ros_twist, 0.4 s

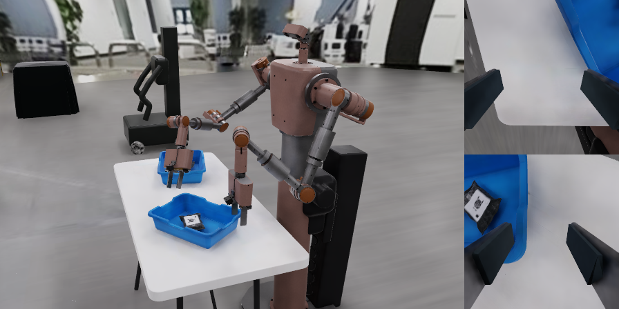R 608 18 113, 30 42 -86, 55 -81 -21, 51. L 458 416 135, 3 0 -100, 1 -100 0, 78. Camera 943 1677 868, -32 -88 -34, -94 34 0

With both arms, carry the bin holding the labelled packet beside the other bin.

right_twist: {linear: {x: 0.015, y: 0.045, z: -0.005}, angular: {x: 0.02, y: -0.03, z: 0.04}}
right_gripper: {position: 0.050}
left_twist: {linear: {x: 0.000, y: 0.000, z: 0.000}, angular: {x: 0.00, y: 0.00, z: 0.00}}
left_gripper: {position: 0.077}
